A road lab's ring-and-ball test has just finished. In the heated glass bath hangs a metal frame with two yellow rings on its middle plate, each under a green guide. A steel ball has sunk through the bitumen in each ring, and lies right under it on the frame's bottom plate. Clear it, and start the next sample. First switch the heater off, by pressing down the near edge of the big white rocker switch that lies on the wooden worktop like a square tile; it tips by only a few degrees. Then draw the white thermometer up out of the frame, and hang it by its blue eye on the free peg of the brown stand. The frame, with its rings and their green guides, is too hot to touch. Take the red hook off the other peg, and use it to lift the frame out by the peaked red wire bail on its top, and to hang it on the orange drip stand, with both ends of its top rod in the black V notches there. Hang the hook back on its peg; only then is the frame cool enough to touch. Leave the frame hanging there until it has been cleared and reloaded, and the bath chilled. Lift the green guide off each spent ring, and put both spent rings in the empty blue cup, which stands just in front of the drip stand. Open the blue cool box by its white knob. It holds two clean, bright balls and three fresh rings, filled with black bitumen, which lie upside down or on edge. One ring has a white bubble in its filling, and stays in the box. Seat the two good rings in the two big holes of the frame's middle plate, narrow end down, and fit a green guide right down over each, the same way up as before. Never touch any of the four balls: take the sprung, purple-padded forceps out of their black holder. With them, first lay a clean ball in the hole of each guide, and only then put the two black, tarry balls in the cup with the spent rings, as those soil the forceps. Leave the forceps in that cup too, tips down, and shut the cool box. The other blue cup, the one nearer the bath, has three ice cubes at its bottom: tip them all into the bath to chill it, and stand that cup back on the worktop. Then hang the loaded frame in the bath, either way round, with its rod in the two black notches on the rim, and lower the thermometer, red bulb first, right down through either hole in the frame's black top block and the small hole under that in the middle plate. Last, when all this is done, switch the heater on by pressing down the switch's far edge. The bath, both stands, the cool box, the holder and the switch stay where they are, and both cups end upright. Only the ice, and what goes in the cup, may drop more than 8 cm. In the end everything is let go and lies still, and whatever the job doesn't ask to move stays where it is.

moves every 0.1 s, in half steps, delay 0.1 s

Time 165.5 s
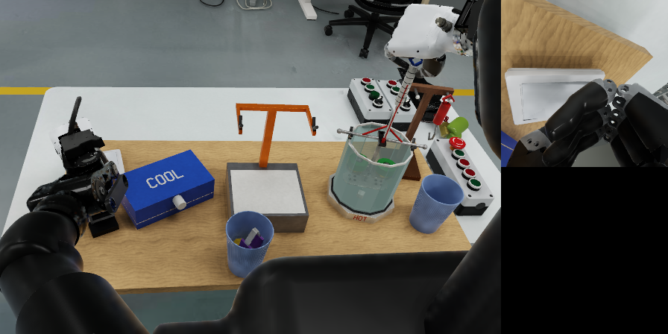C544 R573597414515596523425495566013e624537328 L433671429531578554441471576000e447615324

hold
hold
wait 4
R499510494506500499491
R498520487511500498491
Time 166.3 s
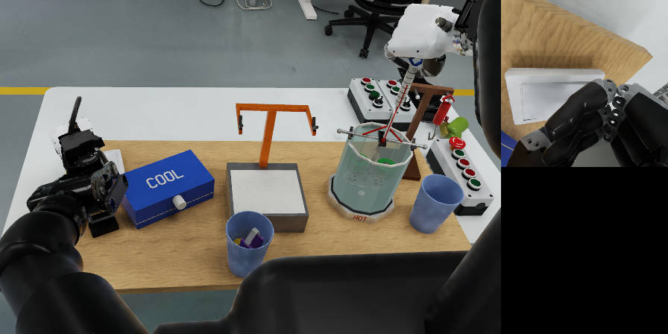C544 R573598414515596525425494566013e624538328 L433671429531578554441471576000e447615324

R498536489507500497491
R499548494504500499491
R500562498
R500572500
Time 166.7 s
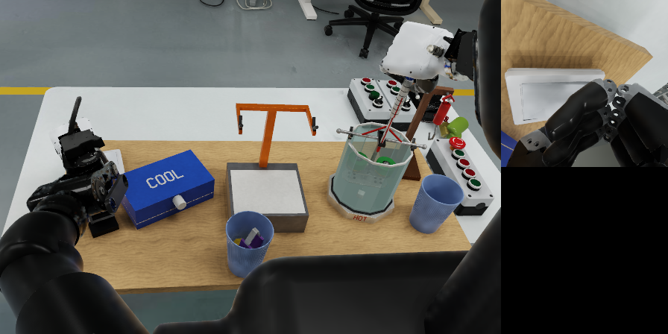C544 R573606413515594530425491566013e624540331 L433671429531578554441471576000e447615324

R502568500
R502558498
R500532498
R498514498
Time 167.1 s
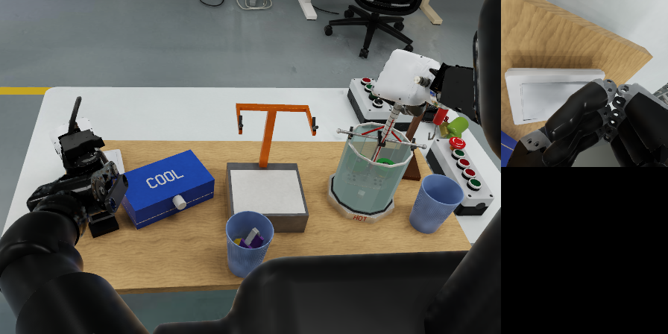C544 R573617413516594529425492566013e622543335 L433671429531578554441471576000e447615324

hold
hold
hold
hold
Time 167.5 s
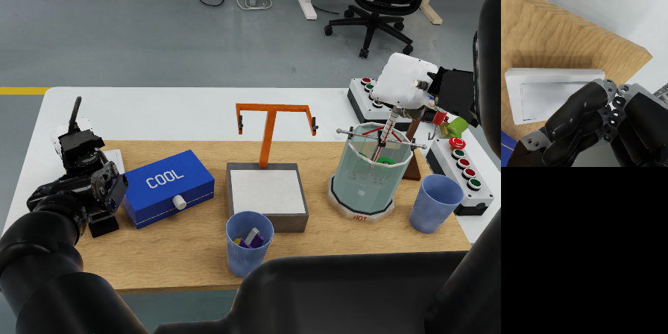C544 R573617413516594529425492566013e622543336 L433671429531578554441471576000e447615324

R500504498
R500510498
R500512498
R500514498
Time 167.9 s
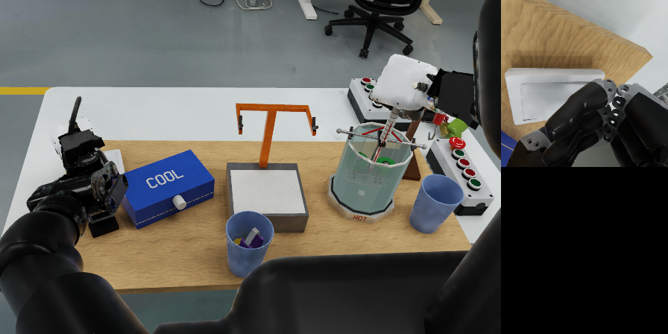C544 R573618413516594529425492566013e622544336 L433671429531578554441471576000e447615324

R500514500
R500514498
R500510498
R502506498
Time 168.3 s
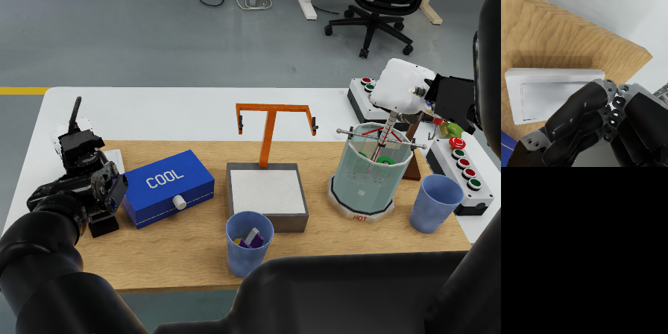C544 R573620414516594530425491566013e621544337 L433671429531578554441471576000e447615324

R500500500
hold
hold
hold
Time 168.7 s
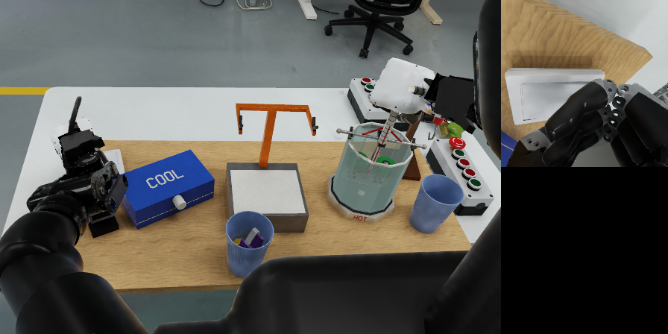C544 R573620414516594530425492566013e621544337 L433671429531578554441471576000e447615324

hold
R500500500502500500530
R500500500502500500530
R500502500500500500518
R500500500500500500505
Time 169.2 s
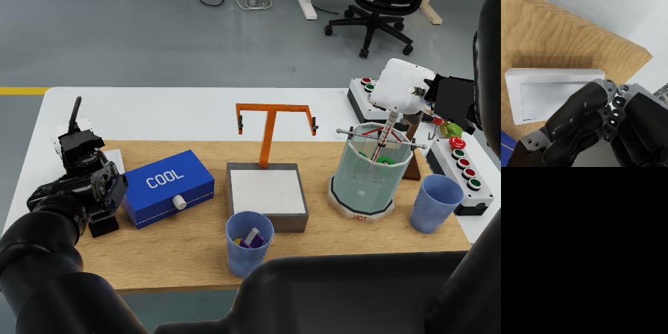C544 R573620414516594530425492566032e621544337 L433671429531578554441471576000e447615324

hold
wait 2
R499480496502500500505
R496460489502500500505
R498436489508494491505
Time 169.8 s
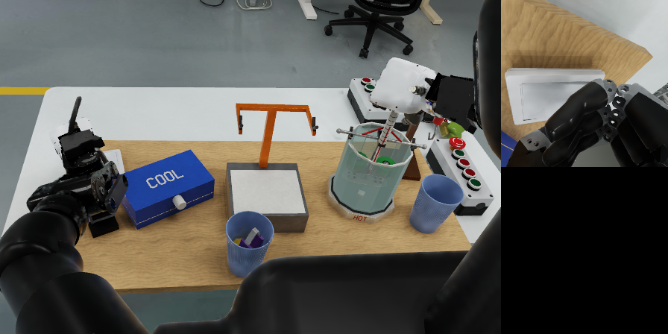C544 R573617412516594530425492566035e623543335 L433671429531578554441471576000e447615324

R504422493516486483500
R525442466508488491500
R541468439495492503500
R545492448493506513500
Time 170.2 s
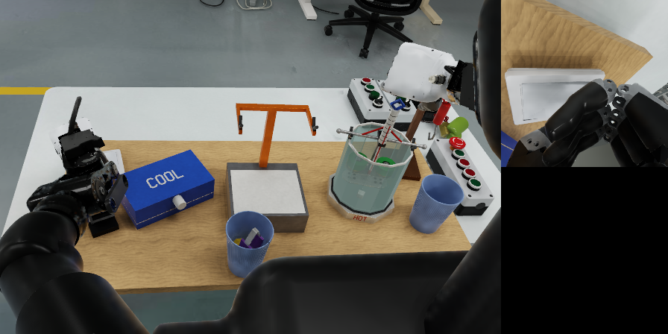C544 R577608405520592533419496559036e628539327 L433671429531578554441471576000e447615324

R540502465494520517500e552520476
R524506481496514509500
R507502495
hold
